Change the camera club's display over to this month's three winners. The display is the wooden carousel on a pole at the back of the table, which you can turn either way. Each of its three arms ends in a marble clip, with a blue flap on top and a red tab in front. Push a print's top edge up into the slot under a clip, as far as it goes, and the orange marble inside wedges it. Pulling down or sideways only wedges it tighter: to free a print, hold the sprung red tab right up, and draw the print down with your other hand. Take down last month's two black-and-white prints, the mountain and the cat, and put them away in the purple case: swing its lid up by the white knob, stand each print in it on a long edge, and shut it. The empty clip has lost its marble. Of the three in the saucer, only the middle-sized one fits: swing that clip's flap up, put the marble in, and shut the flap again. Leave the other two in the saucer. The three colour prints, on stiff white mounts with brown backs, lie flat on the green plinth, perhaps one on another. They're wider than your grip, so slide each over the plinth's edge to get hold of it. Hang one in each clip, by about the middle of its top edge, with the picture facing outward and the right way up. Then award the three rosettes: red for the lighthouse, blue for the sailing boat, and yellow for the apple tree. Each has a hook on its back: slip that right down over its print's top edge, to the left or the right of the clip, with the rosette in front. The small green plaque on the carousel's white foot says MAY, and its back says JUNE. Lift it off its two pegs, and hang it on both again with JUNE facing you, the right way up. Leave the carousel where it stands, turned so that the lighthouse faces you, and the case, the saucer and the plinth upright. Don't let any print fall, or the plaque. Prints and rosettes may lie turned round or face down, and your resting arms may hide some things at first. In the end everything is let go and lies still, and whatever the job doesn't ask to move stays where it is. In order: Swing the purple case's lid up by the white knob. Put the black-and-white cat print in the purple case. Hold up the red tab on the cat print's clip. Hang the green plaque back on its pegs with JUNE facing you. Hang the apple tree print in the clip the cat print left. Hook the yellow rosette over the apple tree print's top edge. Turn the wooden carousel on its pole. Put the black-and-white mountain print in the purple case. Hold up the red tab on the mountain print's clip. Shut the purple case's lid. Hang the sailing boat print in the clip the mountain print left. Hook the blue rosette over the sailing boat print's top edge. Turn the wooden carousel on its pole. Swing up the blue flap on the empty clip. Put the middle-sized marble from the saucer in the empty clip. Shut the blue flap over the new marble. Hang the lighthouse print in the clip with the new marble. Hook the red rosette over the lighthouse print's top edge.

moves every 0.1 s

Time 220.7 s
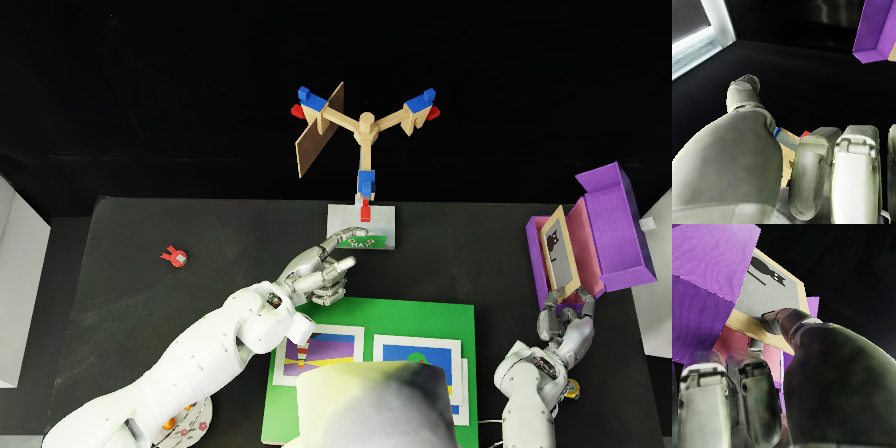C563 R614788355500513599401483502002e574769231 L510749357592461498528562574095e410738275

R500505500
R500504500
R500503500
R500503500500500501500
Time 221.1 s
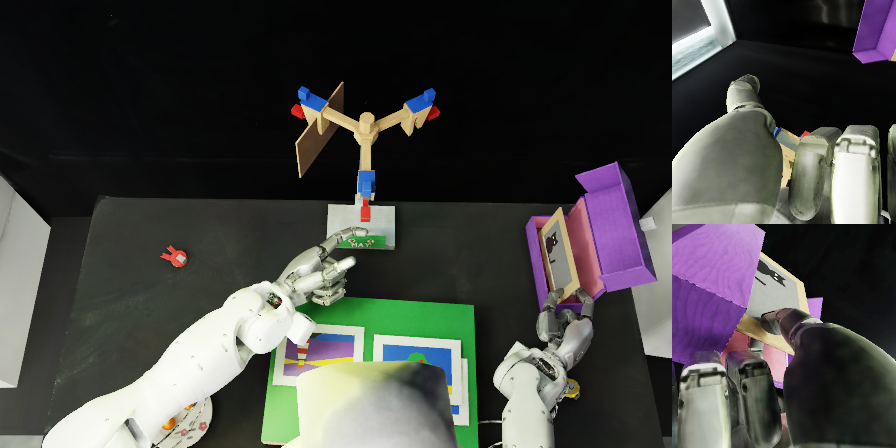C563 R614790355500513599402481502002e574769231 L510749357592461498528562574095e410738275

R500503500
R500503500500500501500
R500503500
R500503501501499501500
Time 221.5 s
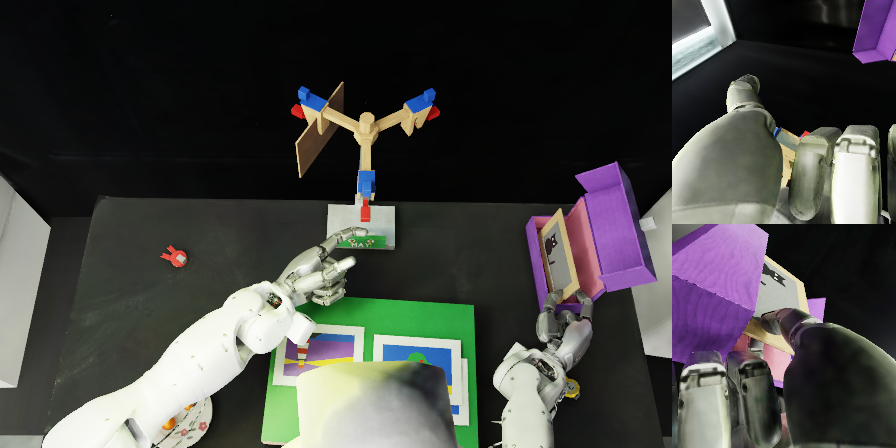C563 R614792355499513599402480502002e573769231 L510749357592461498528562574095e410738275

R500503501
R500503500500500501500
R500503500
R500503500
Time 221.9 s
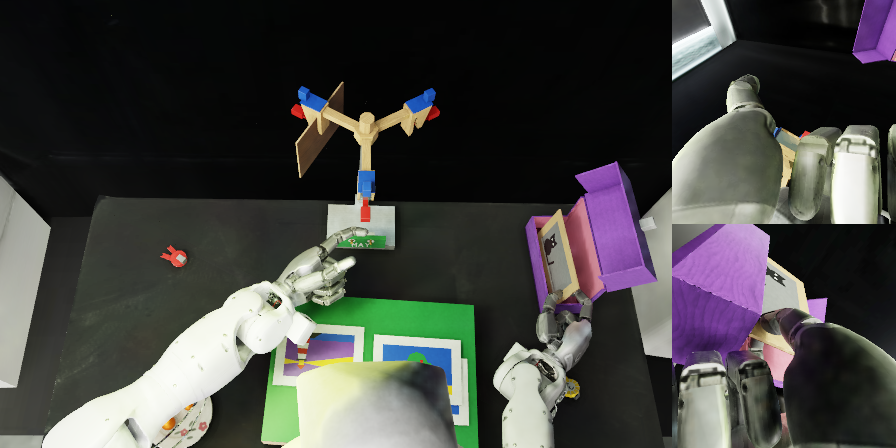C563 R614792355499513599402479501002e573769232 L510749357592461498528562574095e410738275

R500504500
R500504500500500501500
R500500500500500500500
R500500500
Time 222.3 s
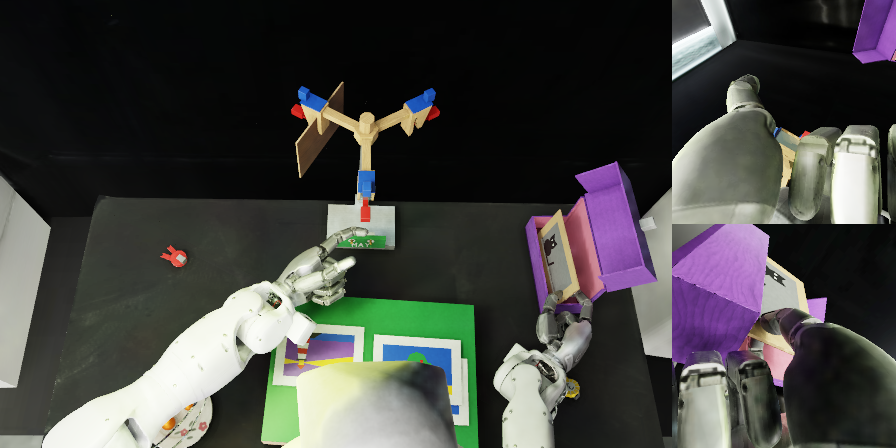C563 R614792354498513599402479501002e573769231 L510749357592461498528562574095e410738275

R501497500
R500496500
R500493500
R500495500
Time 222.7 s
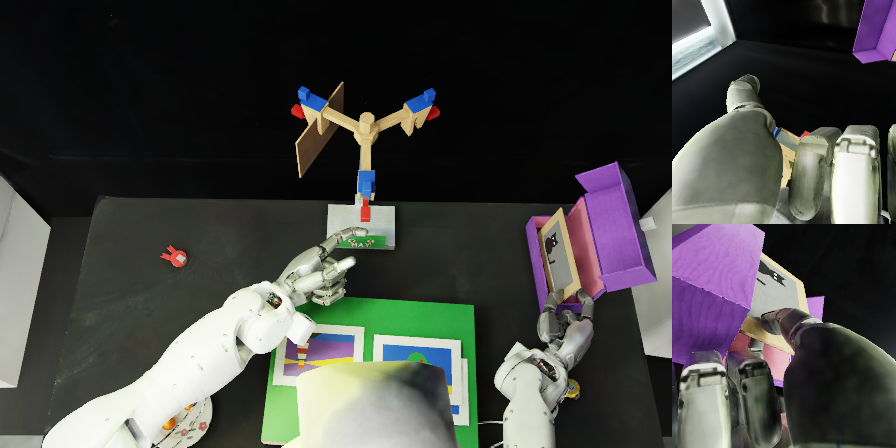C563 R614790354498512599402479501002e573769231 L510749357592461498528562574095e410738275

hold
hold
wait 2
R500501500499500502500
R499503500499500503500
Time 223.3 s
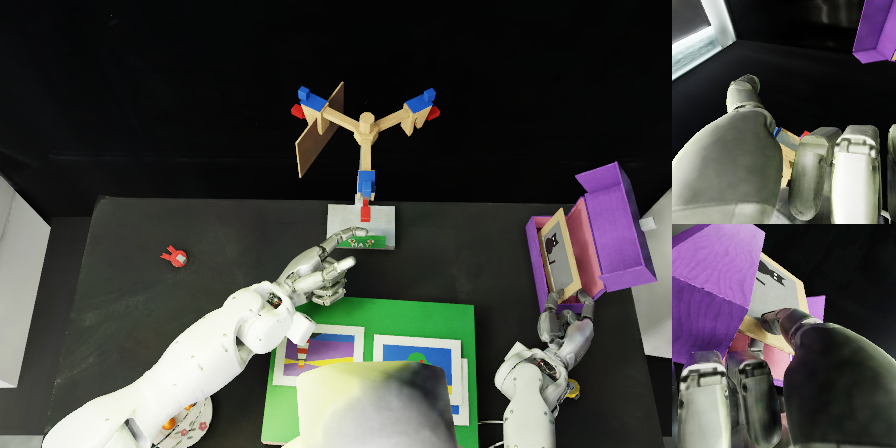C563 R614791354499513599403477502002e574769231 L510749357592461498528562574095e410738275

R499503500499500503500
R499503501499500504500
R499503501499500504500
R499503500499501504500
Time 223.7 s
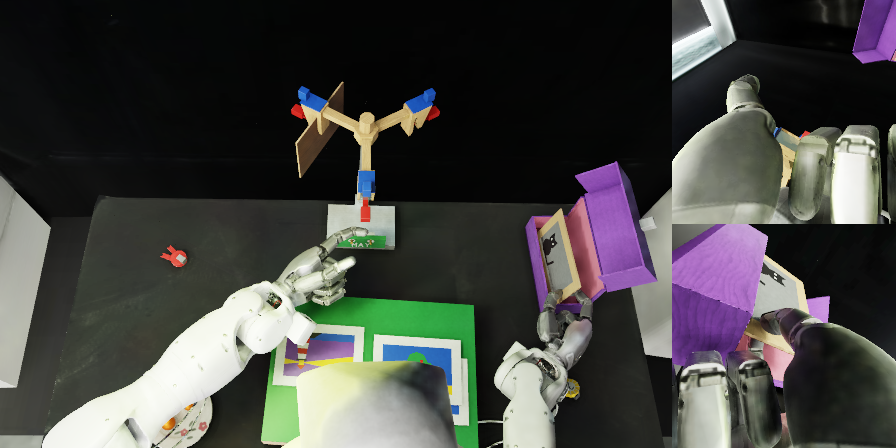C563 R614792355498514599404473502002e573769231 L510749357592461498528562574095e410738275

R499503500499501504500
R499503501499500503500
R499503501499500503500
R499504500499500504500
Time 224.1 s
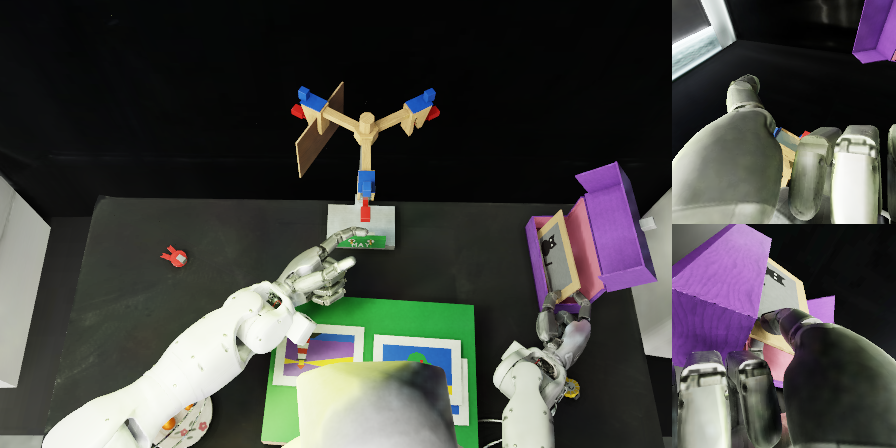C563 R614793355498516599405469503002e573769231 L510749357592461498528562574095e410738275

R499502500
R500501500500500501514
R500501500500500500514
R499500500500500500509e505499499
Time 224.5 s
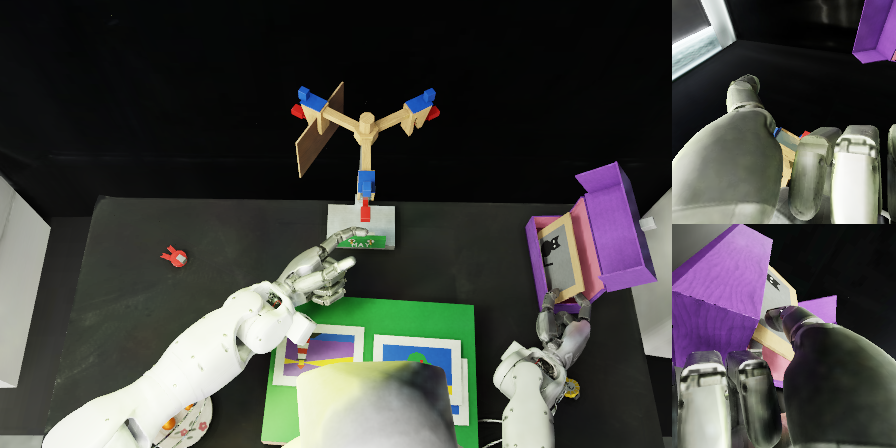C563 R614794355498516599405468503011e573769231 L510749357592461498528562574095e410738275

Re505499499
hold
hold
hold
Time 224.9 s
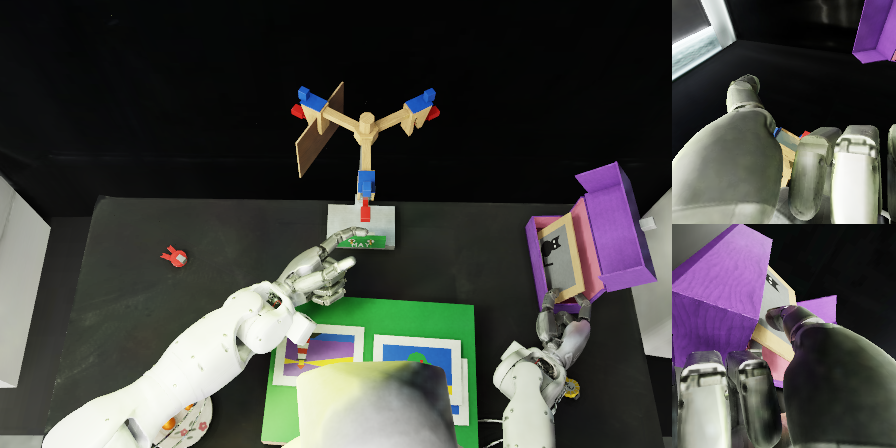C563 R614794355498516599405468503012e574769231 L510749357592461498528562574095e410738275

hold
hold
hold
hold
R501498495e500500495
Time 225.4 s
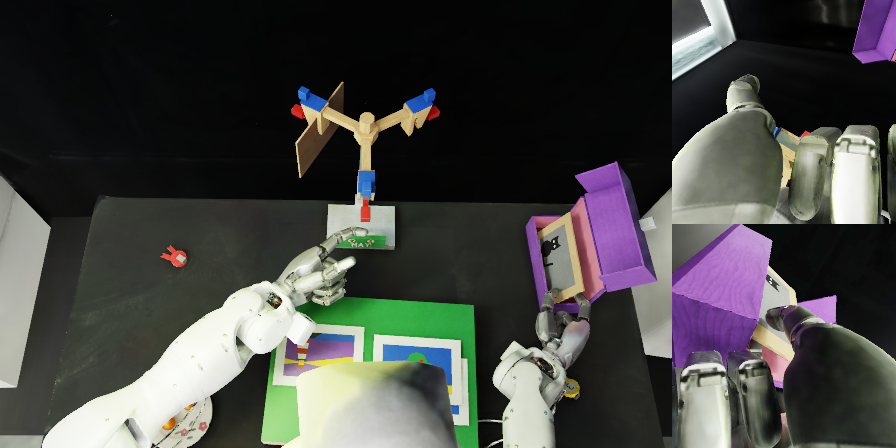C563 R614793354498516599405467503012e574768229 L510749357592461498528562574095e410738275

R502492483e500498482
R503485471e500496469
R503481466e500493464
R502481469e500492467
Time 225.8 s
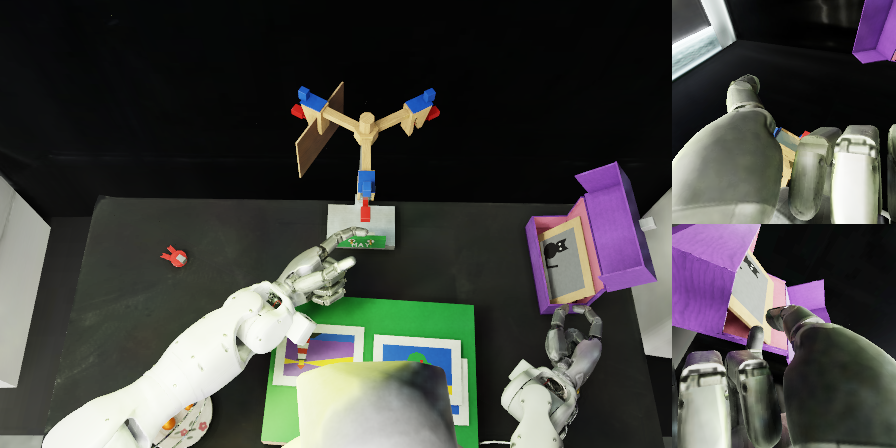C563 R615786342498515599406467503012e574767218 L510749357592461498528562574095e410738275

R501486479e500494478
R500495492e500497491
hold
hold
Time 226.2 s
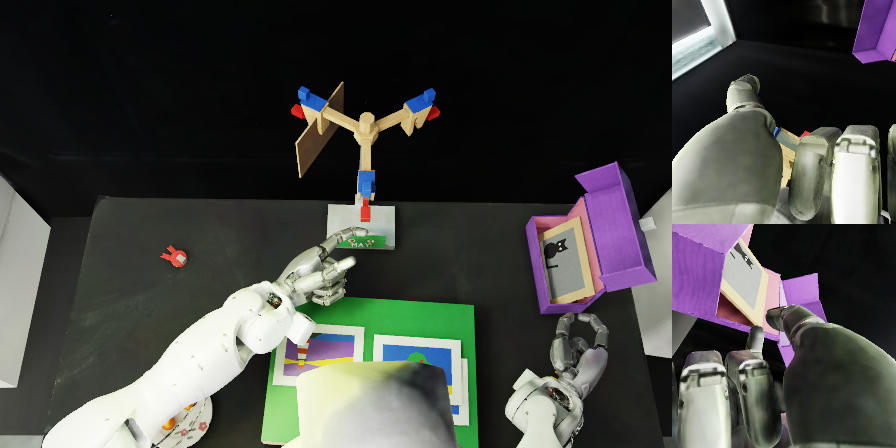C563 R615784339498516599406467503012e574765214 L510749357592461498528562574095e411738275

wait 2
L501502500500500501500e501500501
L506506500502502504500e503500504
L513512500505504509500e507501508
L518517500507505513500e511501511
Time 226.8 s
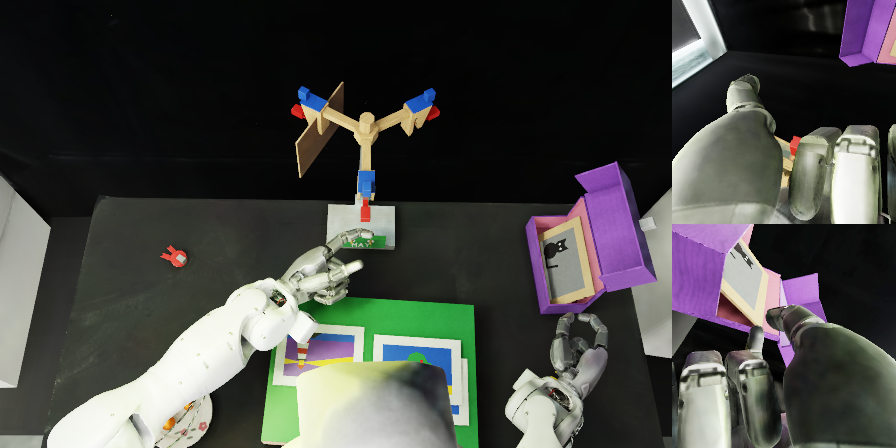C563 R615784339498516599406467503012e574765214 L514753356595471493524560576095e413738277

L522522501508507516500e513501514
L524527503510508520500e517500517
L523531505511508523500e519498519
L521534507512508525500e520496520
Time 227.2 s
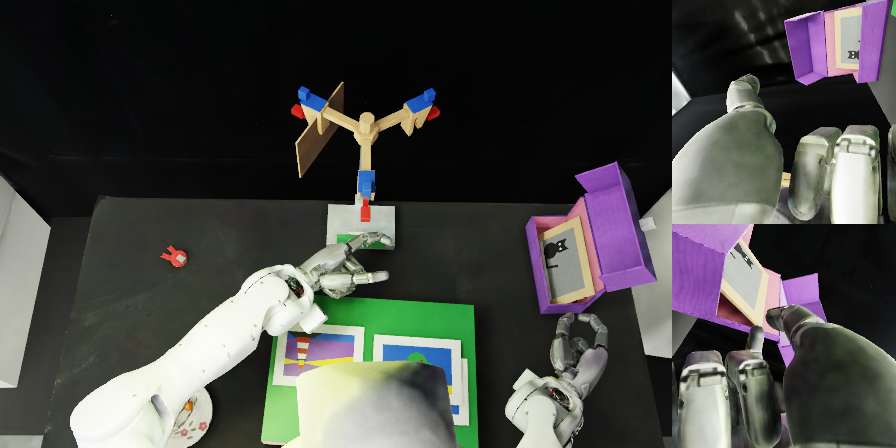C563 R615784339498516599405467503012e574765214 L522764358598499481516555582095e419738283

L518536511514508526500e522495521
L513536515515507528500e524494521
L508533519516506529500e524492520
L503528524516506529500e524490519
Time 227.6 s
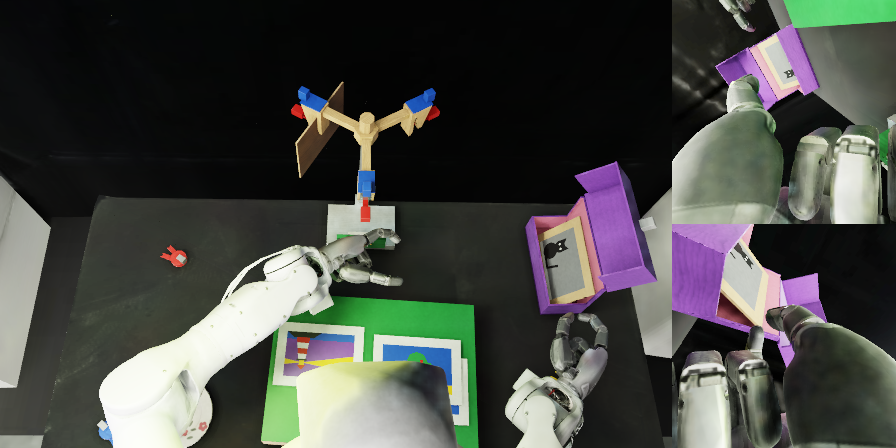C563 R615784339498516599405467503012e574765214 L527782366583551477503537593095e429735293

L499523528516504528500e524489518
L495516529516503526500e522489515
L493510529515503523500e520489513
L492505527514502520500e517490511
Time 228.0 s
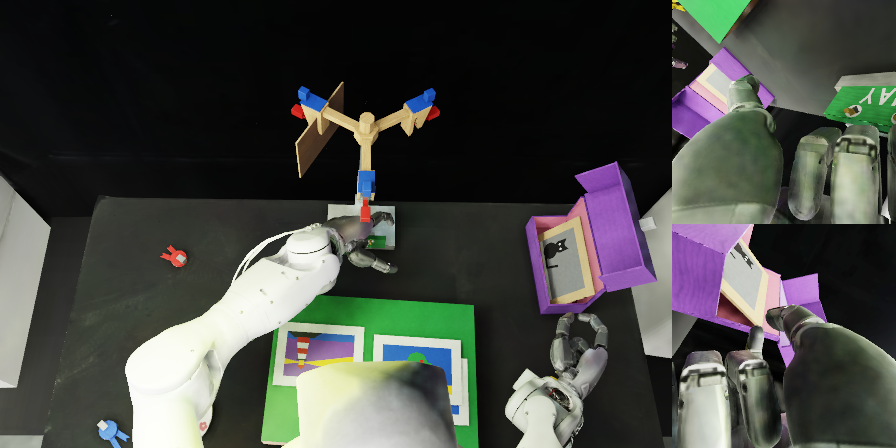C563 R615784339498516599405467503012e574765214 L524789378556582490498513599095e438730299

L493500524512501517500e514492508
L494498518509500512500e511494506
L497498510505500506500e506496503
L499499504e503498501
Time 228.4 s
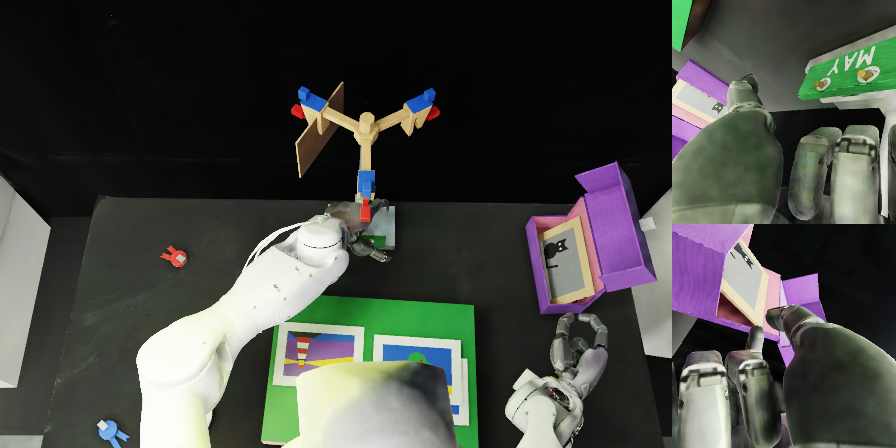C563 R615784339498516599405467503012e574765214 L522789385543590499497502600095e442728301

hold
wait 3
L504508501e507500502
L509521503e520499504
L510520504e522499504
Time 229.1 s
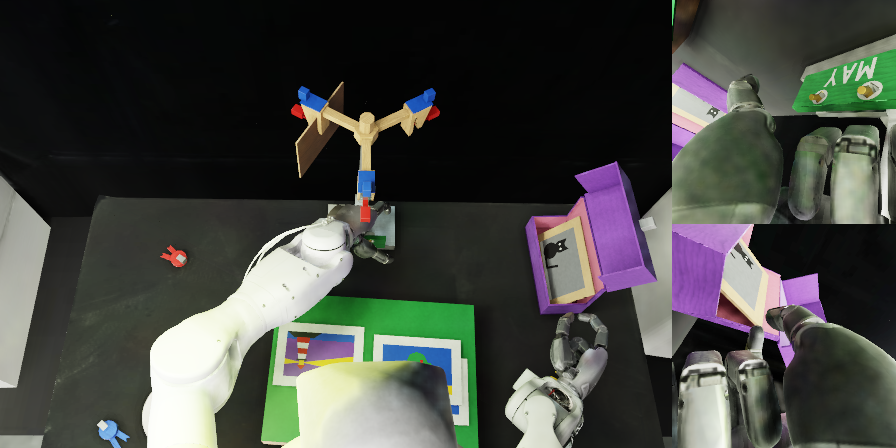C563 R615784339498516599405467503012e574765214 L524794386543590499497502600095e446728302

L505508502e511500502
hold
hold
hold
hold
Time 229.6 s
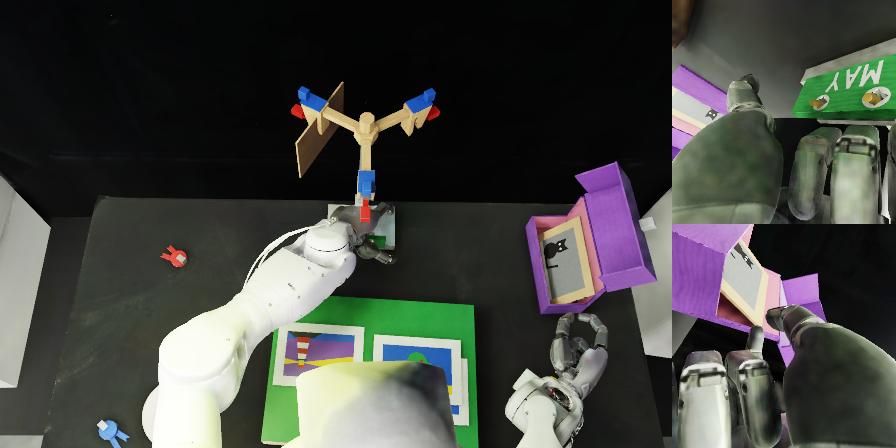C563 R615784339498516599405467503012e574765214 L525795386543590499497502600095e449728302

L500499500499500501460
L500499500499500501460
L500500500500500500460
L500500500500500500460
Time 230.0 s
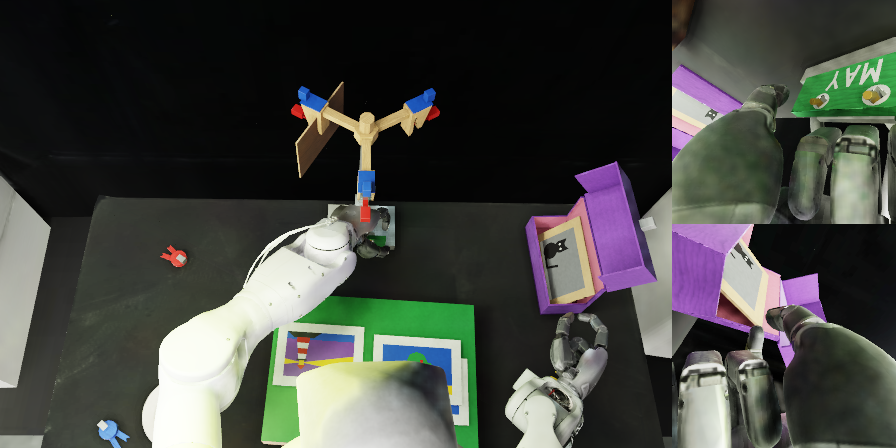C563 R615784339498516599405467503012e574765214 L525795386542591499497502600026e449727303

L500500500500500500465
L500500500500500500486
L500500500500500500493
L500500500500500500493
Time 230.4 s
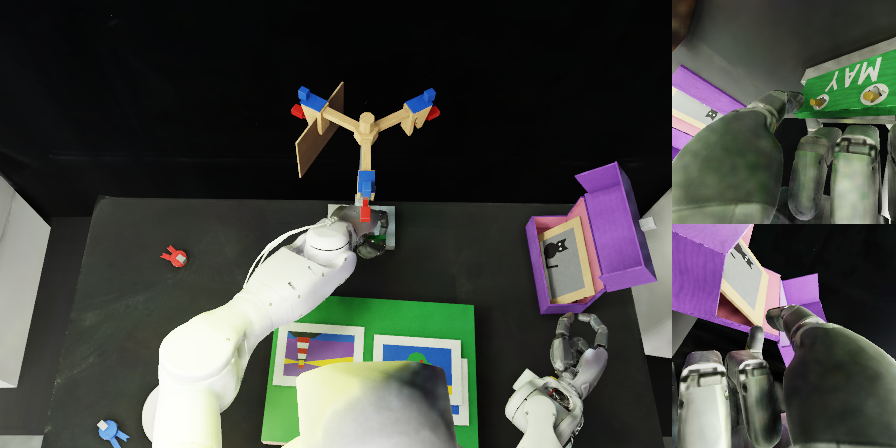C563 R615784339498516599405467503012e574765214 L525795386542591499497502600009e449727303

L500499499498501500493
L500499498496503501493
L500499497495504501494
L501499497496503500494
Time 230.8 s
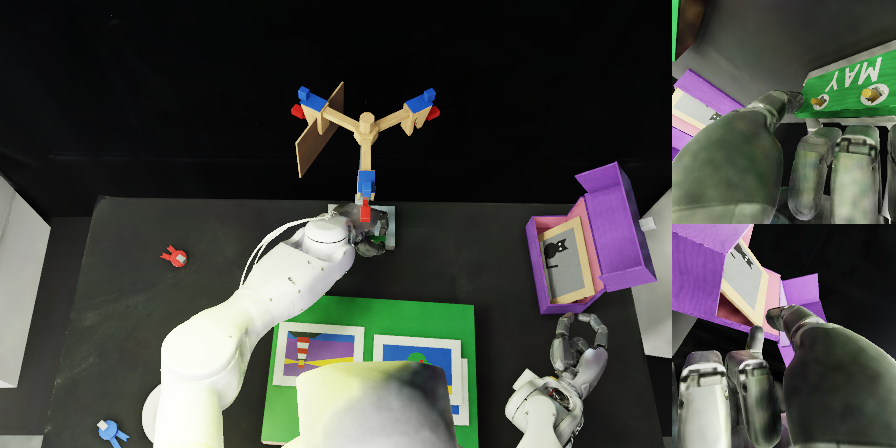C563 R615784339498516599405467503012e574765214 L525795385541591493501507600009e450726303

L501499497497502500494
L500499496497501500494
L500498497497500500494
L499499497497500500494
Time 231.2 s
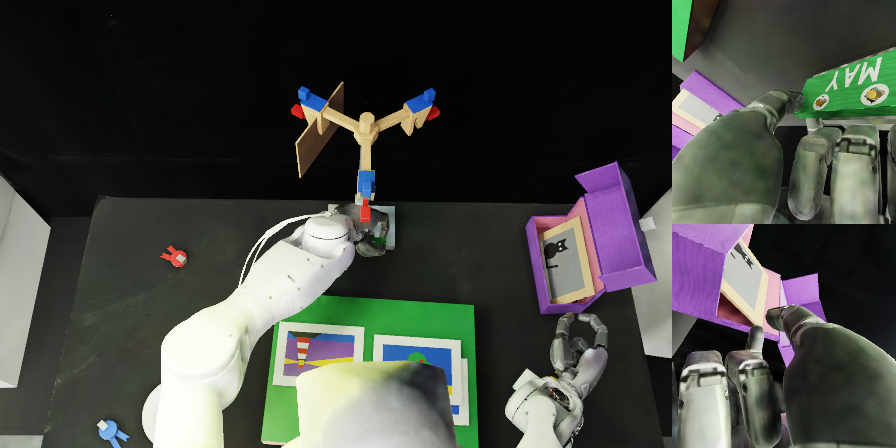C563 R615784339498516599405467503012e574765214 L525794384541590489502511599009e450726303

L500499497497500500494
L499499497496500500494
L500499498
hold
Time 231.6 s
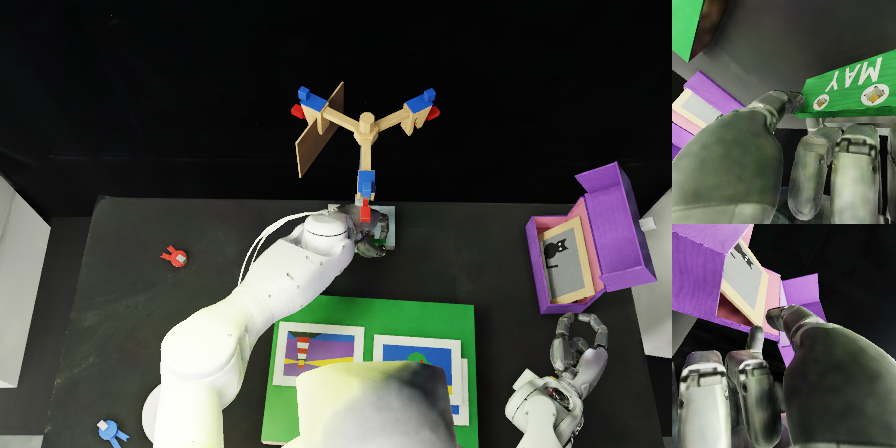C563 R615784339498516599405467503012e574765214 L525794383541590486502515599008e450725304

hold
hold
hold
L500499498
L500499496
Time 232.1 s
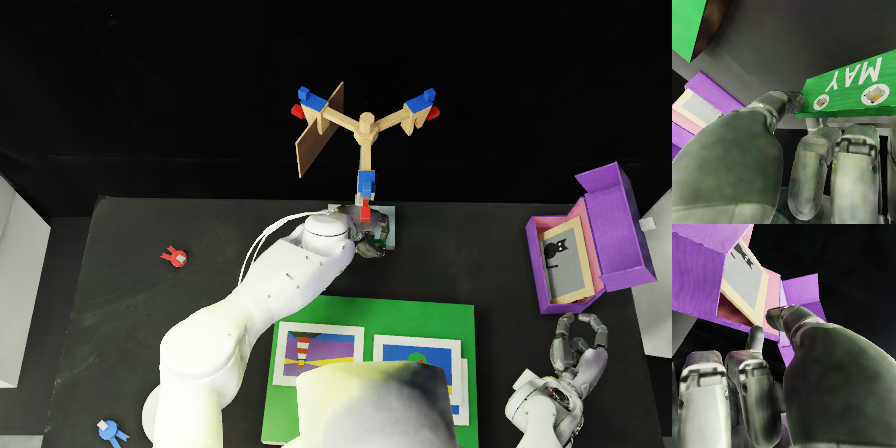C563 R615784339498516599405467503012e574765214 L525794382541590485502515599008e450725304

L499499496
L499499496
L499499497499500500494
L499499497
